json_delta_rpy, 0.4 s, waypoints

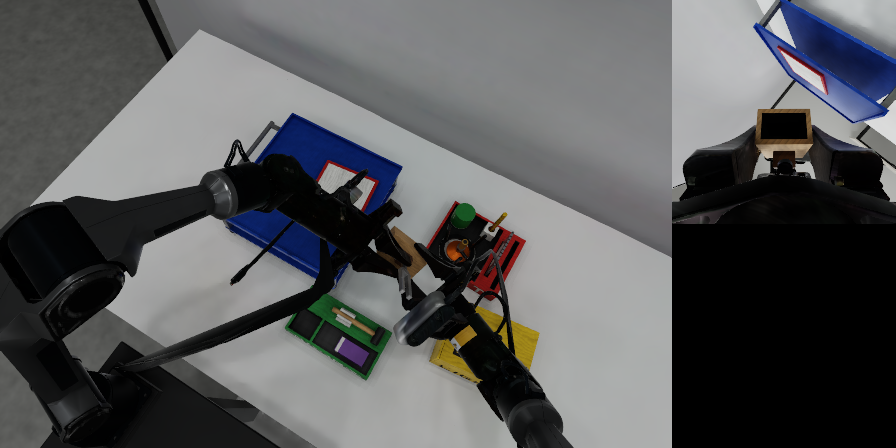R 411 9 191, 48 86 -18, -73 28 -63, 44. L 384 26 226, 12 -82 -55, -71 32 -63, 21. Camera 167 1 835, 34 20 -92, 52 -86 0

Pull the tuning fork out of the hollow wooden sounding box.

{"right": {"position": {"x": -0.1, "y": 0.0, "z": -0.2}, "rotation": {"roll": 0.0, "pitch": 0.1, "yaw": 0.0}, "grip": 0.00}, "left": {"position": {"x": 6.2, "y": -9.9, "z": -6.6}, "rotation": {"roll": 0.4, "pitch": -1.3, "yaw": 0.3}, "grip": 0.22}}
